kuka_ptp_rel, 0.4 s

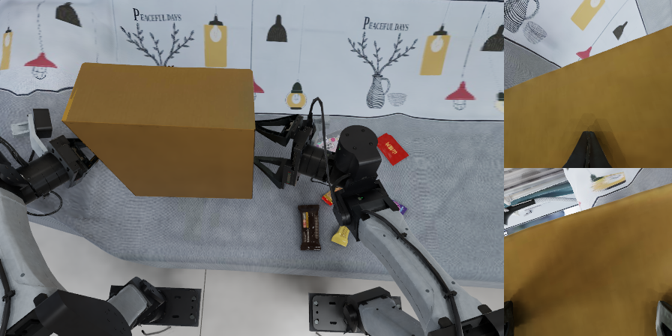R joints 18 75 39 22 -50 98, 306 2 236, 36 92 -14, -34 -1 -94, 93. L joints 43 78 66 -61 65 4, 294 298 242, 71 -57 -41, 5 -55 84, 0. Camera 52 8 806, 34 1 -94, 4 -100 0

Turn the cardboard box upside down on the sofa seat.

R: PTP_REL {A1 0.05, A2 0.29, A3 7.37, A4 -14.70, A5 2.02, A6 3.32}
R: GRIP(93.2)
L: PTP_REL {A1 -1.19, A2 6.27, A3 7.48, A4 -6.09, A5 -1.31, A6 3.79}
